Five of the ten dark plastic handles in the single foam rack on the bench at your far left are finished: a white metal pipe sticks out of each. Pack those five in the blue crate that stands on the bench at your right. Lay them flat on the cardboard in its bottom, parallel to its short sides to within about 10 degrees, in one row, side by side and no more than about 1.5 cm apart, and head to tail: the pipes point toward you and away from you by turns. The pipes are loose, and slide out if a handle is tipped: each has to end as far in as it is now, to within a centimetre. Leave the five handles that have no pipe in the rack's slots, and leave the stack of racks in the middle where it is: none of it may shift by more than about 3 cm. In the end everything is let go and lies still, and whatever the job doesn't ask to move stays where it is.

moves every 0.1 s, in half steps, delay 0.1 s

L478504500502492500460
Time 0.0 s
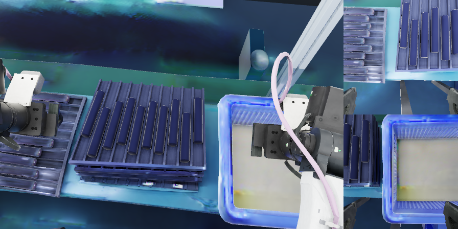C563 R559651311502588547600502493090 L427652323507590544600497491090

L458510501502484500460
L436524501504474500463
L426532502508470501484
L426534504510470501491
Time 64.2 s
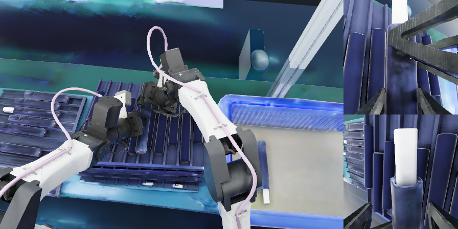C563 R481697358444581516581558493054 L482697346551563559580441493030

R502516496498500500490
R500510498498500500493
R500504500500500500460
R498500502500500500460
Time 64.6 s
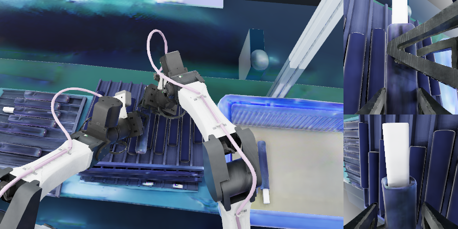C563 R481700357444581515581558492038 L482697346551563559580441493030

R500498502500500500470
R500498502500500500470
R500496502502500500470
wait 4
L500500500500500500516
L500498500500500500516
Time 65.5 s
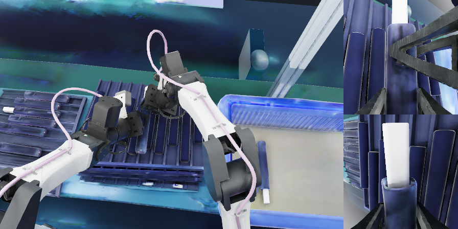C563 R481700357444581515581558492031 L482697346551563559580441493030

L500498498500500500515
hold
R498496498 L489486487
R498496498 L480474476
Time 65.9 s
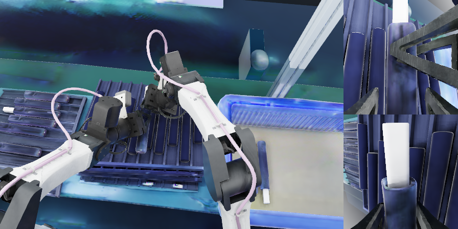C563 R481700357445582516582557492031 L482697346551563558580441493045

L450470472
L426474474
L418490479
R514492495 L418512483494500504500
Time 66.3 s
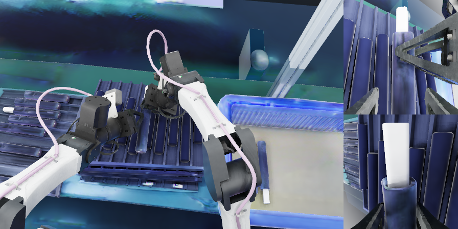C563 R481700357445582516582557492031 L475691345550561562580440494045

R527486492 L424522484495498506500
R537482491 L425524488495496506500
R559470487500498500490 L423520494497490508500
R581456485502498498490 L424518498499484510500
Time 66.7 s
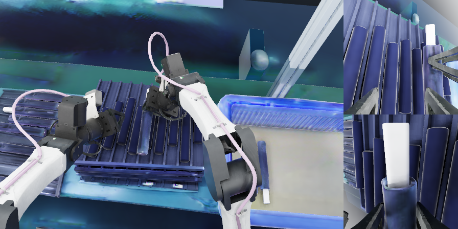C563 R484702356445583514582556490031 L460694345544564564582443501045

R593448480504496496490 L424518500499480512500
R596454476503494492490 L418522503497476514500
R594466470501492488490 L412522507499472516500
R594478466499492484490 L410526507497470516500
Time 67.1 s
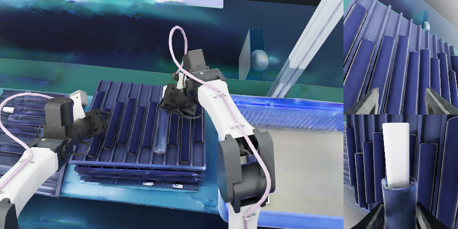C563 R499697356448584516584554490031 L448696347533566568584447511045

R595488464499494482490 L410532507495468516500
R599490464498494480490 L409534512495468516500
R602490466500494480490 L409536514495468516500
R602494468500494478490 L407536514495468516500
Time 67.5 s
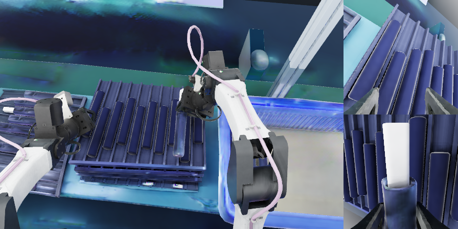C563 R513698353454588514587547489031 L435700349517569570584453526045

R600498466500494478490 L407532514495468516500
R598502466500492478490 L407528516497466516500
R598504466498492478490 L407526518497466516489
R598506468498492478490 L406522524497466516489
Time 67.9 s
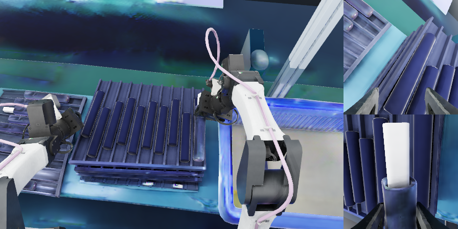C563 R527701350462592513591539490031 L423707350501573568582461541041

R598506468498494478490 L404518526499466514493
R596512466498494478490 L404516526499464514500
R596514466498494478490 L404518524497464514500
R596512468500492478490 L405520522497464514500
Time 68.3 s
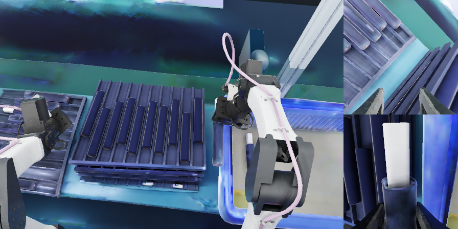C563 R541705347471595512595531489031 L410711354486575565577467555034

R594514474500492478490 L405522520495464514500
R594516476500492478490 L405524516495462514500
R592520476500494478490 L405526516493462513500
R592528474498494478490 L405528514493462513500
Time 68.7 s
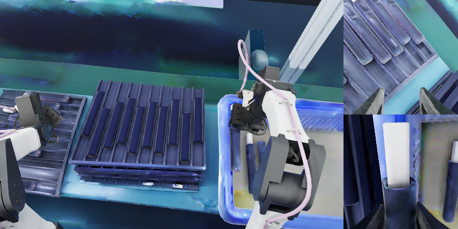C563 R553709345478597512597523490031 L399716357473576559570473566034

R592536472496494478490 L403530512493462513500
R590538474496494478490 L404534508491462511500
R590548474496494478490 L406536506489462511500
R588556475492494479490 L408538504487462509500
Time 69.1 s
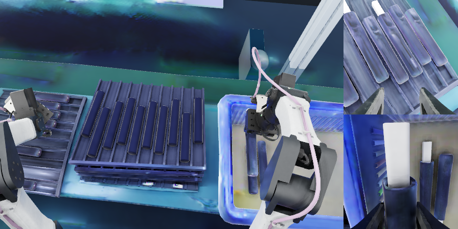C563 R567713343487598513598514490031 L386721360460576551560479578034

R588562475492494479490 L411542497485462509500
R586564475492494481490 L415550491483460507500
R584564473493494485490 L416556485481460508500
R582564475493494487490 L418558485480460506500
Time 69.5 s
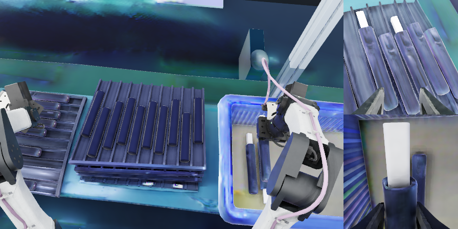C563 R581722341497599512599505490031 L371727365448576539545485588034

R574568476493494491490 L424560480480462506500
R560568477493494493490 L434560477480464504500
R548562478494494497490 L446556472480468504500
R538552479494494499490 L458550471482472501500
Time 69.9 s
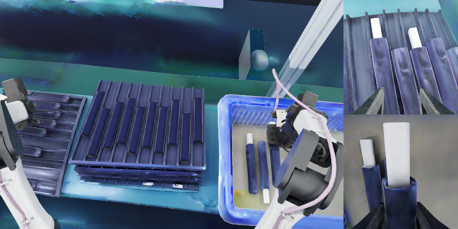C563 R591731339500599512600501491031 L361735367441576527531491595034

R531544481494496499490 L465542471482476501500
R523538484494496499490 L473538470484478501500
R515534487494496499490 L480538472486482501500
R511530485494496499490 L485538469486484501500
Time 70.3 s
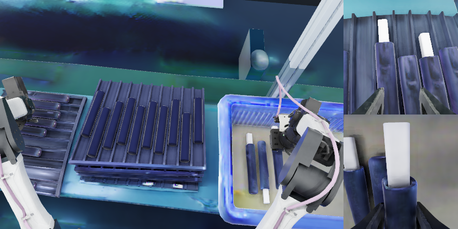C563 R594736339500599512600501492031 L358739367439577520524493597034

R509528485494498500490 L487536469486486501500
R511528483494498500490 L488534471486486501500
R508532479492500501490 L488532475488486501500
R508532477492498501490 L488530475488486501500
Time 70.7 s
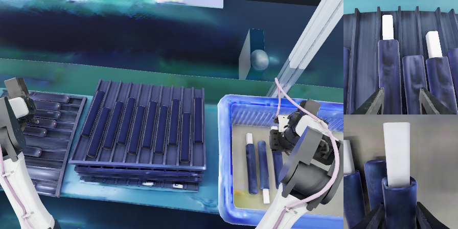C563 R595739339501599513600500492031 L357742367438577516520495598034

R504526478492498501490 L490526473488488501500
R504520478492498501490 L492520473488492501500
R504516478492500501490 L494516472488494501500
R502516478492500501490 L494516474490494501500
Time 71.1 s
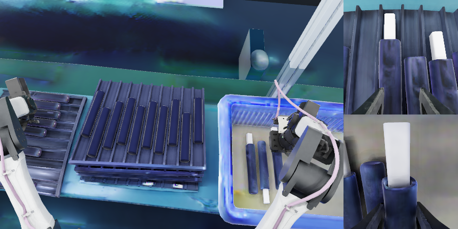C563 R595740339501599513600500493031 L356743367438577514518496598034

R502516476490500503490 L494516474490494501500
R502516476490500503490 L494516474490494501500
R502514478490500503490 L494514478490494501500
R501508484494498500490 L495512482492496501500
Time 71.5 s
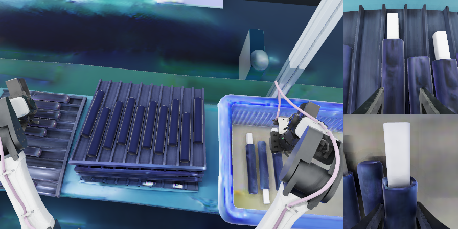C563 R596742338501599512600500492031 L356744365438577511516499599034

R497502490 L497506490
R498498496 L498500496
hold
hold
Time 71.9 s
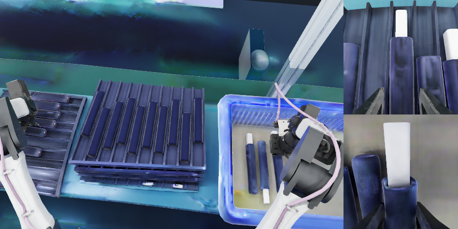C563 R596742337501600510600500493031 L356745363437577509515501599034

R500496502
R500496502
R500496502
R500496502
R500496502
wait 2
R500504502 L502506502
R500510504 L502514500
R500518504 L502522500
R500526502 L502528500
R500534500 L504530498
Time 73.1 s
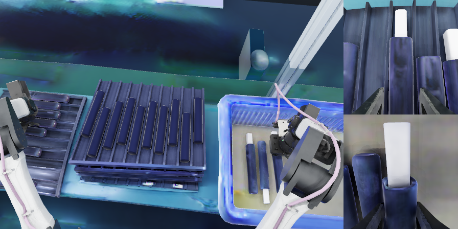C563 R596743337501600510600500493031 L355746363437577509515501599034

R500540500 L502528500
R498542500 L502522502
R498538500 L500522502
R500532502 L500518504
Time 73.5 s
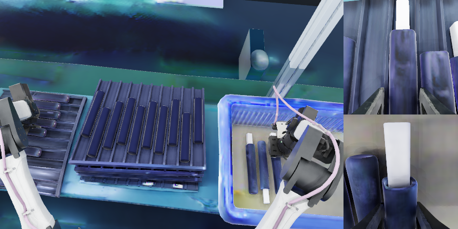C563 R596747336500600510600500493031 L356750363437577508515502599034

R500530502 L500518504
R500528502 L500514504
R500526502 L500512504
R500524500 L500510504
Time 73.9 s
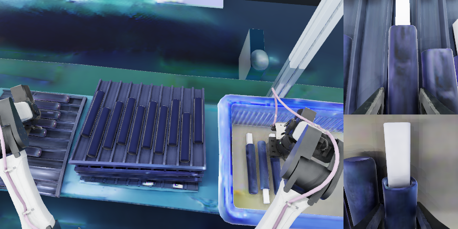C563 R596748337501600510600500493031 L356752363437577509515501599034

R498524500 L500510502
R498524500 L502508502
R498524498 L502506502
R498524498 L502506502502500500466
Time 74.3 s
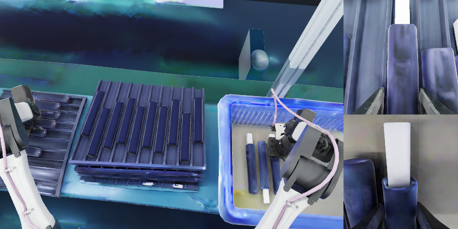C563 R596749337501599510600500493031 L356752363437577509515501599034

R498522498 L500504502502500500466
R498520498498502502514 L502504500500500498470
R500518498498502502506 L502504500500500498470
R500516498498502502505 L502498500500500498470
